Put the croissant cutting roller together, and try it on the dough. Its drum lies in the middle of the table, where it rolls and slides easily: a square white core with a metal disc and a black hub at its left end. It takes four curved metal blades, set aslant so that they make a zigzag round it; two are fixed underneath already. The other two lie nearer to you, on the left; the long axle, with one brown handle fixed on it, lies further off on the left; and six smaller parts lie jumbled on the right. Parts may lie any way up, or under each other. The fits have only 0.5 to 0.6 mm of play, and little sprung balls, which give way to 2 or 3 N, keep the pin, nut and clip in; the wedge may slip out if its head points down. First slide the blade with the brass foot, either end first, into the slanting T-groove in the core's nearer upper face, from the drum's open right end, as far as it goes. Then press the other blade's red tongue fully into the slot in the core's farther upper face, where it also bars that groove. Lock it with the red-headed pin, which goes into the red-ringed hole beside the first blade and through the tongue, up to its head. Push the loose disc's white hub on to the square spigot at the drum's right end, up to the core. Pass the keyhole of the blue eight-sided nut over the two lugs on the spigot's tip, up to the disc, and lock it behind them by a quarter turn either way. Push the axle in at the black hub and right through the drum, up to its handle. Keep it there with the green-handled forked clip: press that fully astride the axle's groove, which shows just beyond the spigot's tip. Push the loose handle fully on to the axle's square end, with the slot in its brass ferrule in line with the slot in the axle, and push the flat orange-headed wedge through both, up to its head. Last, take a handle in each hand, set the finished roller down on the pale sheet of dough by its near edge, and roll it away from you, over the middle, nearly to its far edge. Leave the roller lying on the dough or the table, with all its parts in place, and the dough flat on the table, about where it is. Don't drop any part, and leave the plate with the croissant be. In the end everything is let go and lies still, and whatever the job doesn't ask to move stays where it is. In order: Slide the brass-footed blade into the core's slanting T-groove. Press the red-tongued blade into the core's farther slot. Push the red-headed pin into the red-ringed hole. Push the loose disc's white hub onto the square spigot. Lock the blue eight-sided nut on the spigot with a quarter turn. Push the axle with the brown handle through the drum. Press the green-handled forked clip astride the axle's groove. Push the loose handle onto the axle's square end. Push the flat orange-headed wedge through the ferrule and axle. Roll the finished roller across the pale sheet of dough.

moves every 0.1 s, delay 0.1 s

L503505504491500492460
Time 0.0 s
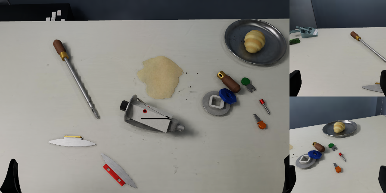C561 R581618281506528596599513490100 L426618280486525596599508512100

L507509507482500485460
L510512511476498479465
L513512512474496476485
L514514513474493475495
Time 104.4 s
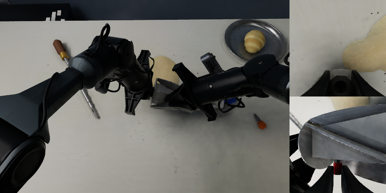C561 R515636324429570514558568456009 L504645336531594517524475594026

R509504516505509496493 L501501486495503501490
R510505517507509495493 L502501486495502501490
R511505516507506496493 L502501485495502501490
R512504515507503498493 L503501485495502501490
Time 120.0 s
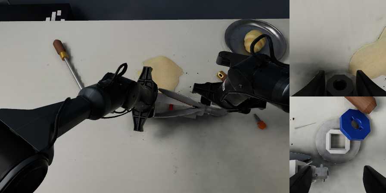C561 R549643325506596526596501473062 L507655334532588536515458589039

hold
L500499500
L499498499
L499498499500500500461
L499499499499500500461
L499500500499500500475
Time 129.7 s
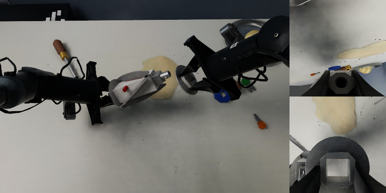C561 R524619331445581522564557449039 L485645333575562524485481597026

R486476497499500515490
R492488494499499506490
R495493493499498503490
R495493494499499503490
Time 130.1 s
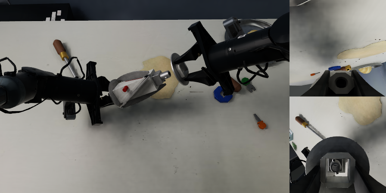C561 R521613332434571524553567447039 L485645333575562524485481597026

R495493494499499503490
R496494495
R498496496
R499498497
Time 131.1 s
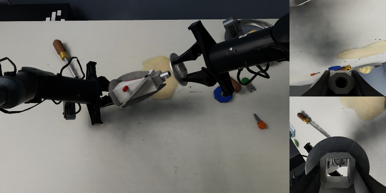C561 R520612330432570522552568447039 L485645333575562524485481597026

R492509503505500498490
R492508505505501498490
R495504505503502499490
R498503504
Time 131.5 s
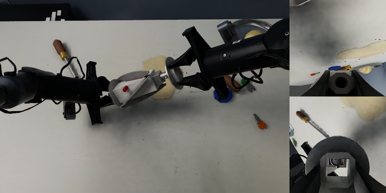C561 R517614329433570524553569450039 L485645333575562524485481597026

R500502504
R500502504
R500501504
R500501504
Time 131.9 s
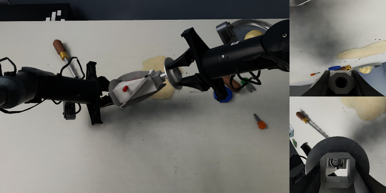C561 R517614330433570525553569450039 L485645333575562524485481597026

R500501503
R500501502
R499501501
hold
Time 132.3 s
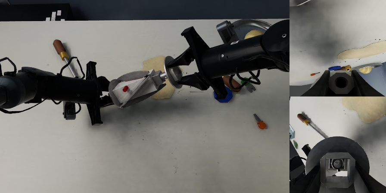C561 R517614330433570526553569451039 L485645333575562524485481597026

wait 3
R501502502
R502503503
R502502503
R502501502
R502500502
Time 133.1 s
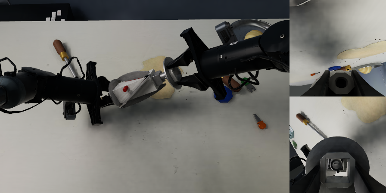C561 R517615330433570526553569451039 L485645333575562524485481597026

R502499502
R502499502
R502499502
hold
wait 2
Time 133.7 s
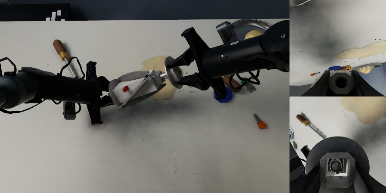C561 R518615331433570526553569451039 L485645333575562524485481597026

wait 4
R497502499498501500490
R495503498497502500490
R494503499497502500490
R494503499
R496503500
R497504501
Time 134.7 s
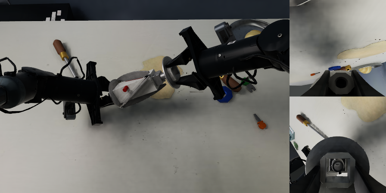C561 R516615331433570525551568448039 L485645333575562524485481597026

R497504500
R495504499
R493505500
R492507500
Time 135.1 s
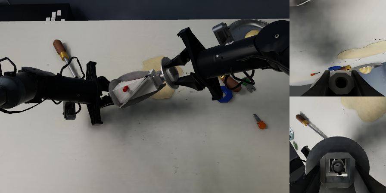C561 R515616331433570525552568448039 L485645333575562524485481597026

R494506500
R497504500
R498502500
R498502500
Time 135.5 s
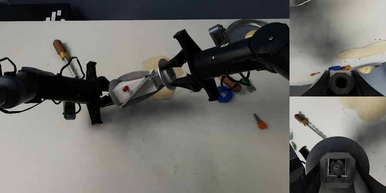C561 R514617331434570525552568448039 L485645333575562524485481597026

R498502500
R498501500
hold
hold
hold
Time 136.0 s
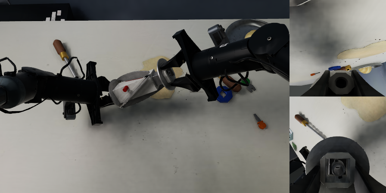C561 R514617331434570526552568448039 L485645333575562524485481597026

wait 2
R499503499
R498505499
R496506499
R494507499
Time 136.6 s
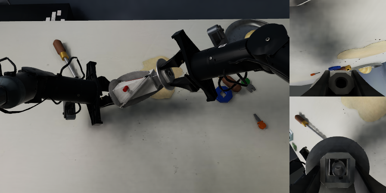C561 R513618331434570526552568448039 L485645333575562524485481597026

R492508499
R491508499
R490509499
R490510499
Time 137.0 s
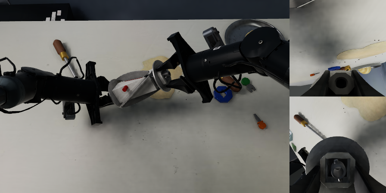C561 R511619331434570526551568448039 L485645333575562524484481597026

R492509499 L503500499
R494507498 L505499498
R495507498 L506498498
R495506498 L506498498
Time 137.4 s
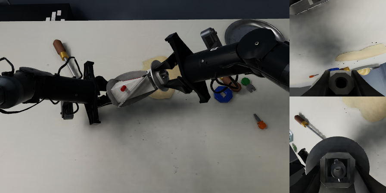C561 R510620332434570527551568448039 L483646334574563525484481597026

R495506497 L505499498
R495506497 L505499498
R495506498 L505498498
R496505497 L505497498
R497504497 L505497498
R497503497 L505496498
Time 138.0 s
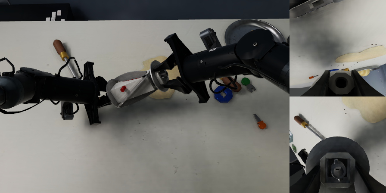C561 R510621332434570527551568448039 L483646334573563525483481597026

R496503497 L505497498
R496503497 L505497498
R496503497 L505496498
R496503497 L505496498
R496503496 L505496498
R496503496 L505496498
R496503496 L505496498
R496503496 L505496498
R496503496 L505496498
R496503496 L505496498
R496503496 L505496498
R496503496 L504496498
R496503496 L505496498
R496503496 L505496498
R496503496 L504496498
R496503496 L504496498
R496503496 L504496498
R496503496 L504496498
R496503496 L504496498
R496503496 L504496498
R496503496 L504496498
R496503496 L504496498
R496503496 L504496498
R496503496 L504496498
R496503496 L504496498
R498501496 L504497498
R500500496 L504496498
R502499495 L504496498
R504498495 L504496498
R505496495 L504496498
R506495495 L503496499
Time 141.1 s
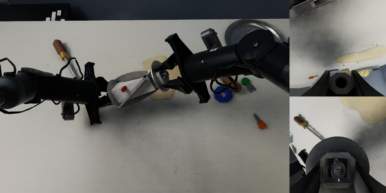C561 R510621332434570527551568448039 L484646334573563525483482597026

R503497496501497500490 L501497499
R500499497503496500490 L500497500
R498500497499499500490 L500497500
R496500497494502500490 L500498500
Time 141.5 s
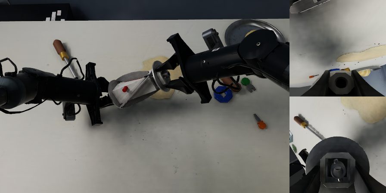C561 R511621332434570527551568448039 L485646333574563524483482597026

R493502497497501500490 L500498500
R492504499501498499490 L496501502
R493504498 L497502502
R495504498 L498502502
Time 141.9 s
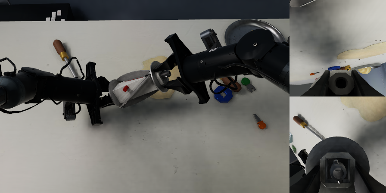C561 R510621332434570527551568447039 L485645333575562524484483597026

R496504498
R496504497
R496504497
R497504497
R497504497
R496504497
R497504497
R497503497
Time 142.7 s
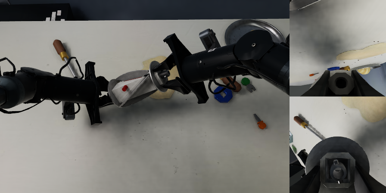C561 R509621332434570528551568447039 L484645333575562524483482597026

R497503497
R497503497
R496503497
R497503497
R497503497
R496503497499498500516
R496503497499498500516
R497503497499498500513
R497501496 L498499500
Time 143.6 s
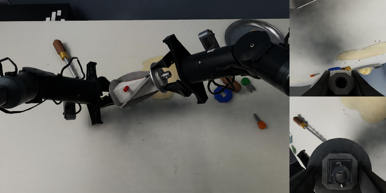C561 R509622332435571528551568447053 L485646333575562524484481597026

R497500496 L498499500
R497500496 L498499500
R498500496 L498499500
R514488492499499499521 L498500500
R530476487499499497521
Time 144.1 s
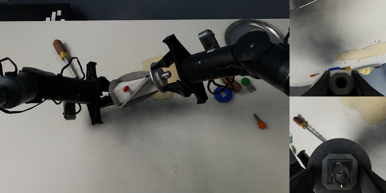C561 R509622332435571528551568447059 L485646333575562524484481597026

R546490493496501489510
R558506502494504480500 L495502503
R565522513493507473500 L489506507499496502490
R566529518493509470500 L489507508499495502490
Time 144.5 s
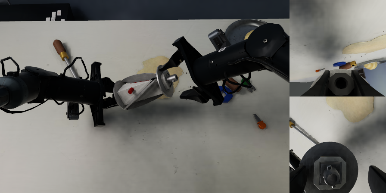C561 R518622329443580521561558445074 L488643331577560521489481597026

R565532519493509468500 L490506507499495502490
R564532519494510468500 L492506506499496502490
R563529519496510468500 L495505503
R561527519497510467500 L498504501
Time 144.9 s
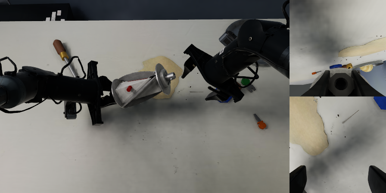C561 R535635334475596515572529438074 L486644333575561523486481597026

R559525518499509467500 L500502499
R559524518500509467500
R544512513501508477500
R530500510502506488500
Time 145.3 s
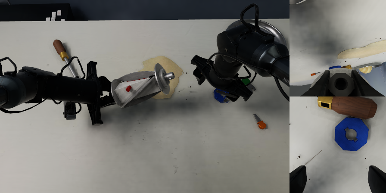C561 R549647338510599512575501433074 L486645333575562524485481597026

R519491508503504495500
R514489507504504498500
R514490507503503498500
R514490506503503498500
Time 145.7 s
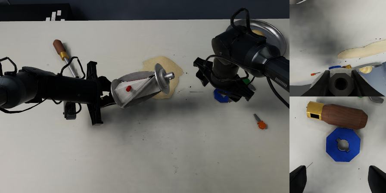C561 R551649339516598512574496432074 L486645333575562524485481597026

R512491506503503499500
R509492504502503499500
R505493502
R502495501
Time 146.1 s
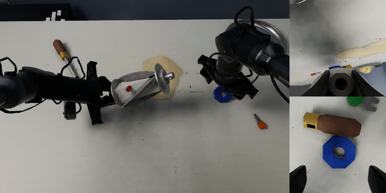C561 R554647340518598513572496431074 L486645333575562524485481597026

R500498501
hold
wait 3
R504511501505500499500
R509522502509500498500
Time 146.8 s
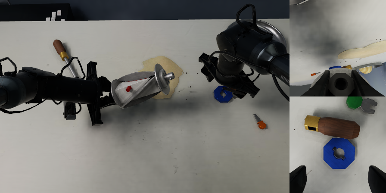C561 R555646340518597514571497430074 L486645333575562524485481597026

R509529505509499498500
R506529507506499500500
R502523507503499500500
R502522504
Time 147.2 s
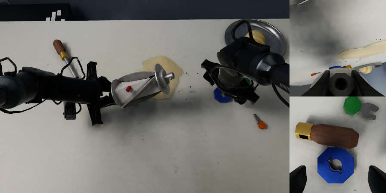C561 R558653342520596522571501430074 L486645333575562524485481597026

R502521501
R502520500
R502516499
R501512499
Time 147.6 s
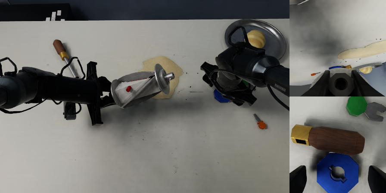C561 R558657343520595522571501430074 L486645333575562524485481597026

R501510498
R500509498
R500509498
R500509498
R500507498
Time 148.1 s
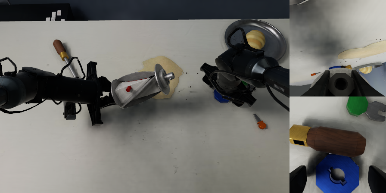C561 R558658343520595522571501430074 L486645333575562524485481597026

R500504499
hold
hold
hold
R500501500500500500460
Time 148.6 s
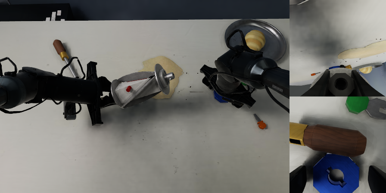C561 R559659342520595522571501430074 L486645333575562524485481597026

R500501500500500500460
R500501500500500501460
R499501499500500501460
R500501500500500500460
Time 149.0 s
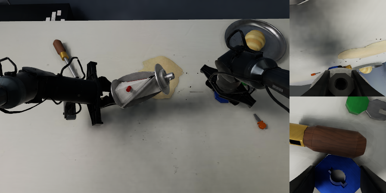C561 R559659343520595522571501430052 L486645333575562524485481597026

R500501499500500501460
R499500499
R500501500
R500501500
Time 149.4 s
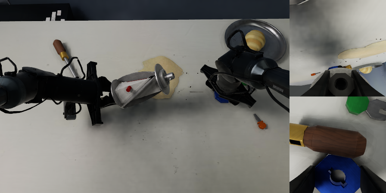C561 R559659343520595522572501430052 L486645333575562524485481597026

hold
R495499503 L500500500501502492490
R491498507 L501499500502503485490
R488495510 L501499500502504486490
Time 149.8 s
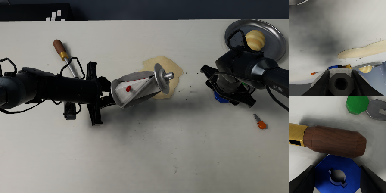C561 R559659343520595522571502430052 L485645333577559524485481597026

R485492510 L502499499501503491490
R484489508 L503498498501502496490
R485486508 L503497498500502497490
R488474505 L504498498500502497490
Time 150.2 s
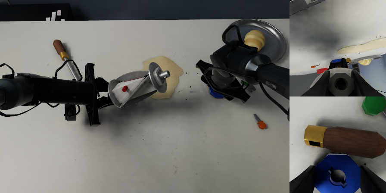C561 R555659346519596523571503430052 L485645333581553523485481597026

R491462503499500500490 L504498498500501497490
R482452495499503509490 L503498498
R472445490499506518490 L502499499
R463443486499509527490
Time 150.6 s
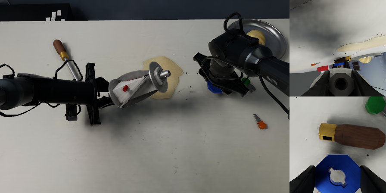C561 R551651346515597520569504428052 L486645333583551523485481597026

R459446484498509531490
R457447482497509533490
R456448481497508534490
R456449479496506534490
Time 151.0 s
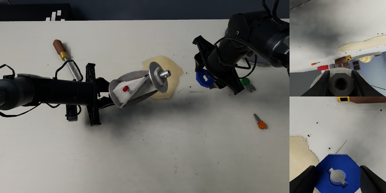C561 R539636342484597518555524420052 L486645333583551523485481597026

R455449477495505534490
R455449477494504534490
R454448476493503535490
R468461482496501524490
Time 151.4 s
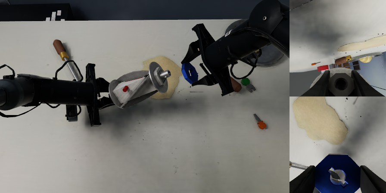C561 R526623337451586515535535413052 L486645333583551523485481597026

R482474488498499513490
R492484493500497505490
R496488494501497502490
R497489494501497501490
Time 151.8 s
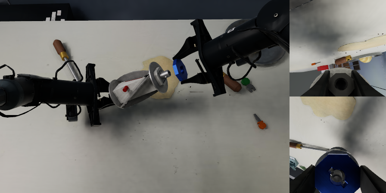C561 R521617334439578514527537411052 L486645333583551523485481597026

R497489494
R497490495
R497492497
R498495499
